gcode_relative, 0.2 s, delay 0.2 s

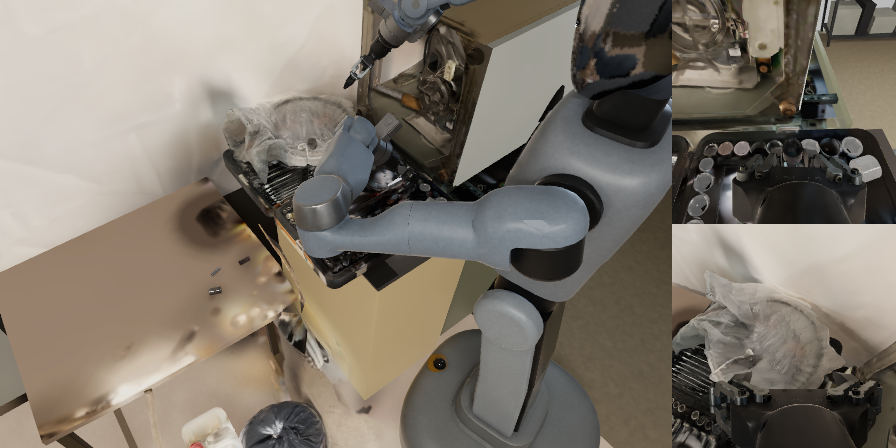R 656 -213 224, 54 9 -84, 14 -99 -1, 103. L 407 -170 38, -23 -63 -74, -93 35 -1, 29. Camera -38 734 941, 42 -52 -75, -78 -62 -1

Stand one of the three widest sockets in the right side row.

T2 G91 G1 X-0.4 Y-0.7 Z-0.8 A-0.2 B-0.2 C-0.7 S0.0
